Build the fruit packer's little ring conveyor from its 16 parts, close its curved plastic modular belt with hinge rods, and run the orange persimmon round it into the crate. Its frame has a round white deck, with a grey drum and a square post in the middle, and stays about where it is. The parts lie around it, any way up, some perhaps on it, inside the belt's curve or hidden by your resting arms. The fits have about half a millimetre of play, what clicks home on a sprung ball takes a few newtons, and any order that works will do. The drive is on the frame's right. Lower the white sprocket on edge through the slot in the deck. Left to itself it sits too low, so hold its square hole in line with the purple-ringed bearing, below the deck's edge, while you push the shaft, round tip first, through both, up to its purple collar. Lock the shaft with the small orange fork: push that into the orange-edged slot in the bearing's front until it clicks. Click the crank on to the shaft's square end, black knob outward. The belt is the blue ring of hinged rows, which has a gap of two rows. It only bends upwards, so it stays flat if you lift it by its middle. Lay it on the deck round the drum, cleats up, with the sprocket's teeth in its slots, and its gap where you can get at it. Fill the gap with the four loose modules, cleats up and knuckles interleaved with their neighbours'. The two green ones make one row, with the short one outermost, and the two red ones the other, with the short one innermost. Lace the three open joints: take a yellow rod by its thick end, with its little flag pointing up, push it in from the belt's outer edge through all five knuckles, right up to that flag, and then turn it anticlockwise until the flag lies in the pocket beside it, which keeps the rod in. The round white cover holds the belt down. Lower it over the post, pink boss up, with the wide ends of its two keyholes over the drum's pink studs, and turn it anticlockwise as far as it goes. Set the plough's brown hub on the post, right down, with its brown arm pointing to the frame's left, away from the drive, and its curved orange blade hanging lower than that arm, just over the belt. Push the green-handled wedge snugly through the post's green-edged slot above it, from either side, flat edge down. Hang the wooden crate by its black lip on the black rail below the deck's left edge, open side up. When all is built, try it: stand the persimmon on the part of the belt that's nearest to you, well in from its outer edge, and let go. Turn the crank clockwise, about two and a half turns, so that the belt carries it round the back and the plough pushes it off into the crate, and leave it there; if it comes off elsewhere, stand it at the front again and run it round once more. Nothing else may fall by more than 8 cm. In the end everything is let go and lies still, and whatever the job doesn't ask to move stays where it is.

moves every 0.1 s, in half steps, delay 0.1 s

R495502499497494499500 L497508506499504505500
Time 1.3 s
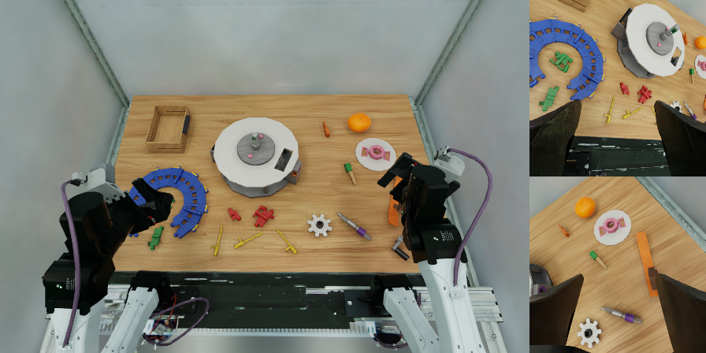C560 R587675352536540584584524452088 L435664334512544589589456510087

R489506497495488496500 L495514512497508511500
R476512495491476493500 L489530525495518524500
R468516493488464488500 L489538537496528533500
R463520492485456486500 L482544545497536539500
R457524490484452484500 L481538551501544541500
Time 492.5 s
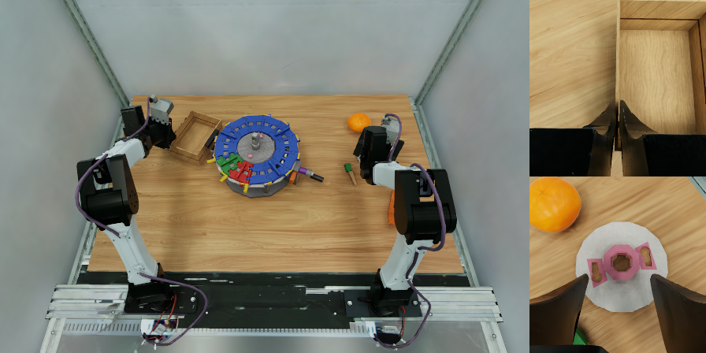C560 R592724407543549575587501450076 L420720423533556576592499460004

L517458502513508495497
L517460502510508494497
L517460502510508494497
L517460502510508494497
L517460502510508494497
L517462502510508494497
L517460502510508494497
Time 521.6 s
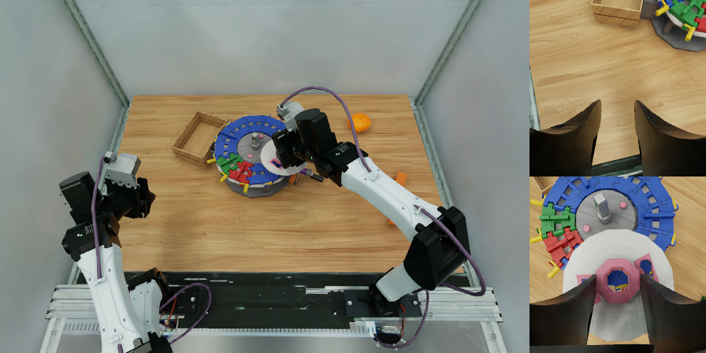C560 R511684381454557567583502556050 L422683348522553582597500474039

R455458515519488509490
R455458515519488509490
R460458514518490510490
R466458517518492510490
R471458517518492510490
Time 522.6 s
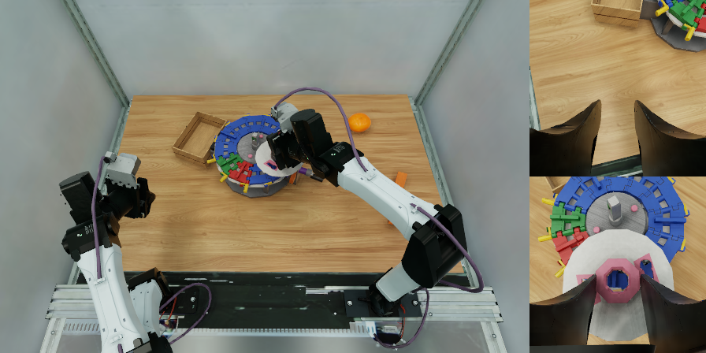C560 R507684380450557566580502559050 L422683348522553582597500474039

R475460517518496510490
R475462517517496509490
R475462517517496509490
R475462517517496509490
R476462519517496509490
R475462517517496509490
R478464518517496509490
R481466516514496508490
R481468516514496508490
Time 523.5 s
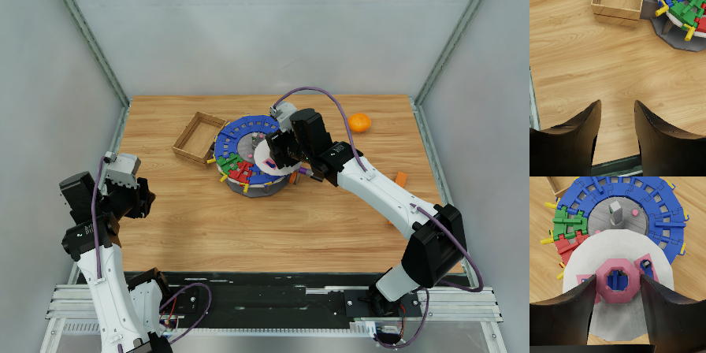C560 R506683381450556566580501560050 L422683348522553582597500474039

R483468515514496508490
R483470515514496508490
R483470515514498508490
R483470515514498508490
R485472514513498506490
R485472514513498506490
R485472514513498506490
R485472514513498506490
R485472514513498506490
R485472514513498506490
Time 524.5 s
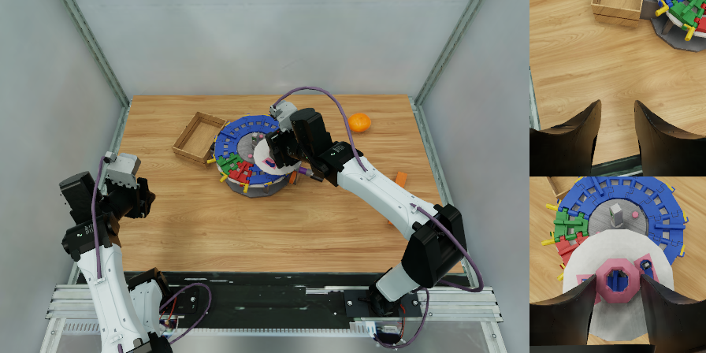C560 R506682381449555566580501560050 L422683348522553582597500474039

R486474513511498507490
R490478511510498506490
R495486507506498503490
R498492504
R498494501
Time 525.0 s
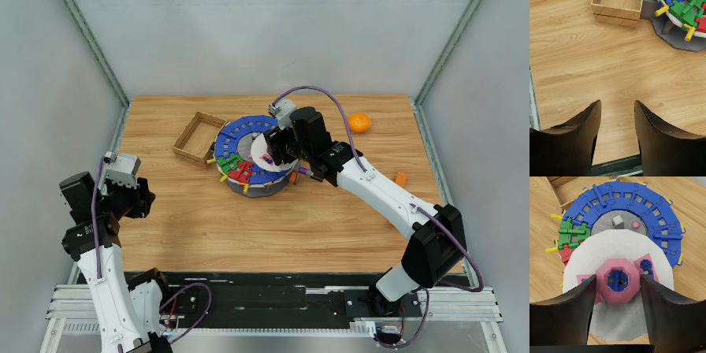C560 R504680383447550568579500561050 L422683348522553582597500474039

R498494501
R498496501
R498496501
R498496501
R498496501
R498496501
R489488513
R478480527
R462474546
R453480555
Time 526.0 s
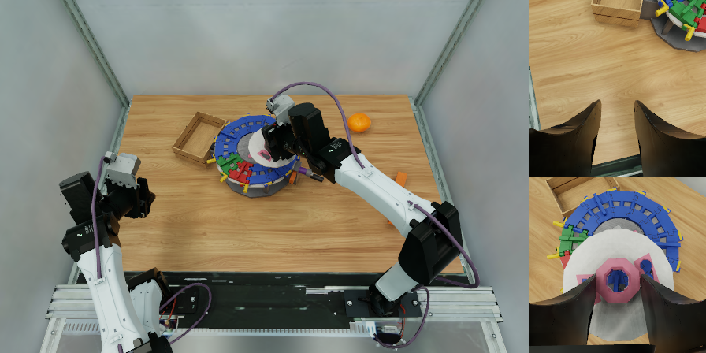C560 R501676387446547570579500561050 L422683348522553582597500474039

R460494547495500496490
R466516541493500495490
R474532531491500493490
R478534529493500495490
R480532526493500495490
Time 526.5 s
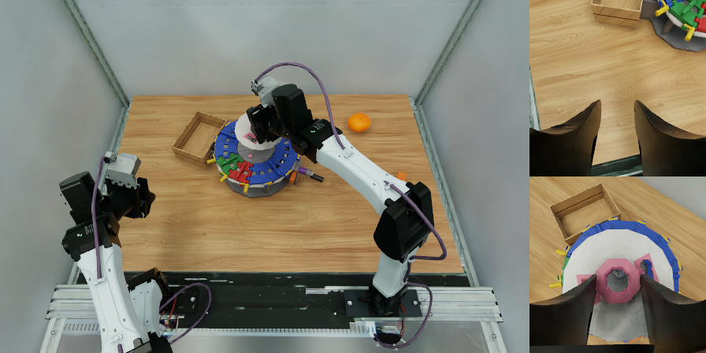C560 R492675398445546570579500562050 L422683348522553582597500474039

R485524518494500497490
R491520512
R496522505
R498524501
R497526502
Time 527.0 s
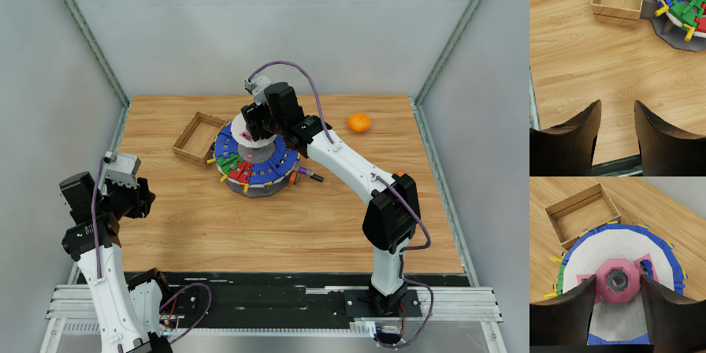C560 R490678401446548569579500562050 L422683348522553582597500474039

R498526504
R496528505
R498526504
R498522501
R501522497
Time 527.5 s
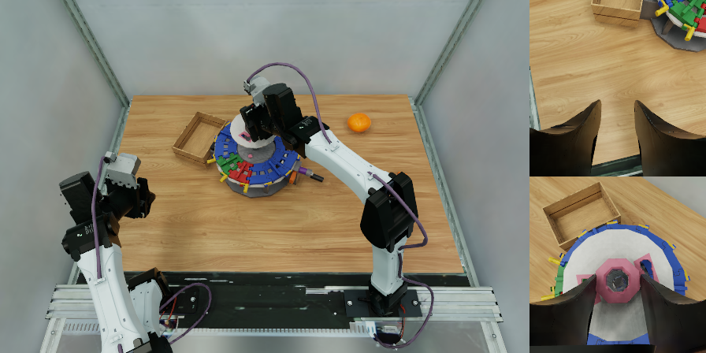C560 R489680402446548569579500562050 L422683348522553582597500474039

R501520497
R501520497
R502522496
R502522496
R502522496
R502522496
R502522496
R502522496
R502520496
